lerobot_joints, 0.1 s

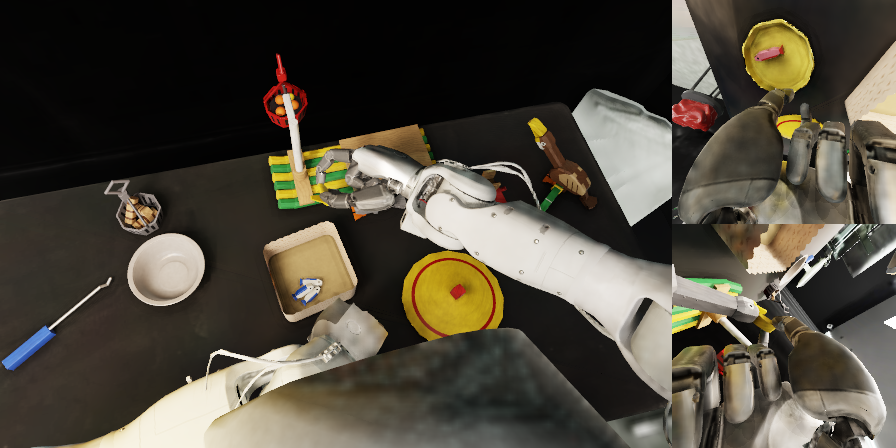R joints 64 -33 13 68 -75 -8 11, 546 -15 121, 4 85 -53, -100 5 0, 13, tips -50 -80 196, -48 -102 197, -28 -75 100, -8 -78 94, 10 -86 82. L joints 53 -37 7 119 -120 34 -36, 287 -23 59, -2 0 -100, 89 -46 -2, 20, tips -45 81 194, -44 109 193, -26 77 97, -6 80 93, 13 86 84. Camera 180 34 788, 41 -8 -91, -20 -98 0
{"right_j1.pos": 63.7, "right_j2.pos": -33.1, "right_j3.pos": 13.1, "right_j4.pos": 68.4, "right_j5.pos": -75.0, "right_j6.pos": -8.3, "right_j7.pos": 10.6, "right_grip.pos": 14, "right_thumb_x.pos": -50.0, "right_thumb_y.pos": -80.0, "right_thumb_z.pos": 196.3, "right_index_x.pos": -48.0, "right_index_y.pos": -101.6, "right_index_z.pos": 197.2, "right_middle_x.pos": -28.3, "right_middle_y.pos": -74.7, "right_middle_z.pos": 99.6, "right_ring_x.pos": -8.4, "right_ring_y.pos": -78.0, "right_ring_z.pos": 93.7, "right_little_x.pos": 9.9, "right_little_y.pos": -85.9, "right_little_z.pos": 81.8, "left_j1.pos": 53.4, "left_j2.pos": -36.7, "left_j3.pos": 7.4, "left_j4.pos": 118.8, "left_j5.pos": -120.1, "left_j6.pos": 34.4, "left_j7.pos": -35.8, "left_grip.pos": 19, "left_thumb_x.pos": -45.2, "left_thumb_y.pos": 81.0, "left_thumb_z.pos": 193.6, "left_index_x.pos": -43.7, "left_index_y.pos": 108.7, "left_index_z.pos": 193.3, "left_middle_x.pos": -25.9, "left_middle_y.pos": 77.2, "left_middle_z.pos": 97.3, "left_ring_x.pos": -5.6, "left_ring_y.pos": 79.5, "left_ring_z.pos": 93.1, "left_little_x.pos": 13.2, "left_little_y.pos": 86.3, "left_little_z.pos": 83.9}

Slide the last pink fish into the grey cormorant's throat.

{"right_j1.pos": 61.3, "right_j2.pos": -31.8, "right_j3.pos": 15.1, "right_j4.pos": 64.7, "right_j5.pos": -71.9, "right_j6.pos": -9.2, "right_j7.pos": 17.3, "right_grip.pos": 0, "right_thumb_x.pos": -50.0, "right_thumb_y.pos": -80.0, "right_thumb_z.pos": 196.3, "right_index_x.pos": -48.0, "right_index_y.pos": -101.6, "right_index_z.pos": 197.2, "right_middle_x.pos": -28.3, "right_middle_y.pos": -74.7, "right_middle_z.pos": 99.6, "right_ring_x.pos": -8.4, "right_ring_y.pos": -78.1, "right_ring_z.pos": 93.6, "right_little_x.pos": 9.9, "right_little_y.pos": -85.9, "right_little_z.pos": 81.8, "left_j1.pos": 53.4, "left_j2.pos": -36.7, "left_j3.pos": 7.4, "left_j4.pos": 118.8, "left_j5.pos": -120.1, "left_j6.pos": 34.4, "left_j7.pos": -35.8, "left_grip.pos": 22, "left_thumb_x.pos": -44.8, "left_thumb_y.pos": 81.8, "left_thumb_z.pos": 193.2, "left_index_x.pos": -43.7, "left_index_y.pos": 108.6, "left_index_z.pos": 193.3, "left_middle_x.pos": -25.9, "left_middle_y.pos": 77.2, "left_middle_z.pos": 97.3, "left_ring_x.pos": -5.6, "left_ring_y.pos": 79.5, "left_ring_z.pos": 93.1, "left_little_x.pos": 13.2, "left_little_y.pos": 86.3, "left_little_z.pos": 83.8}
